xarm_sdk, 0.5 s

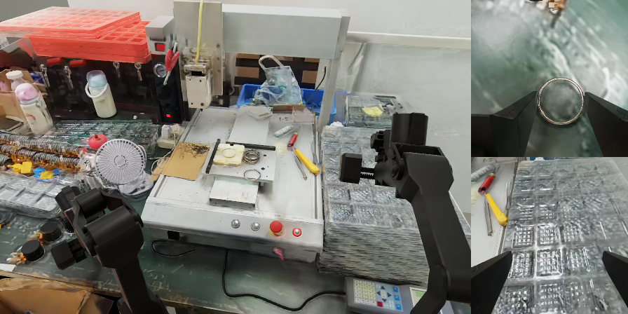R 346 -222 282, 75 -1 -66, -1 -100 0, 86. L 203 470 21, 28 29 -91, 73 -68 1, 43. Camera -266 -5 778, 77 14 -62, 18 -98 0
right.set_servo_cartesian([345.7, -221.7, 282.0, 179.9, -48.9, -0.6])
right.set_gripper_position(850)
left.set_servo_cartesian([202.9, 470.0, 21.4, 179.4, -24.1, 47.4])
left.set_gripper_position(428)

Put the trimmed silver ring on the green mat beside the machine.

right.set_servo_cartesian([345.7, -221.5, 282.1, 179.8, -48.9, -0.6])
left.set_servo_cartesian([202.2, 470.5, 11.1, 179.6, -24.0, 47.4])
left.set_gripper_position(378)
